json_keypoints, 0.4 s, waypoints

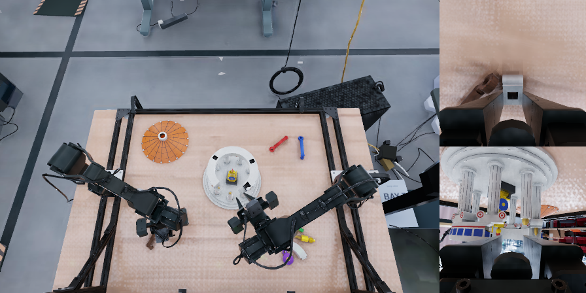R -58 -52 134, 76 48 -43, -55 83 -5, 26. L -148 223 14, -25 -6 -97, 24 -97 0, 22. Camera -265 1 1040, 41 3 -91, 1 -100 -2
{"right": {"points": [-149.2, -110.3, 186.0, -44.8, -71.6, 135.5, -70.5, -32.9, 133.4]}, "left": {"points": [-118.5, 230.8, 130.0, -143.1, 203.2, 14.0, -153.0, 243.7, 14.0]}}

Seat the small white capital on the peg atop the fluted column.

{"right": {"points": [-135.7, -140.3, 225.8, -40.4, -101.2, 160.0, -69.7, -64.8, 155.9]}, "left": {"points": [-118.6, 230.3, 130.1, -145.9, 213.3, 14.0, -150.7, 232.7, 14.0]}}
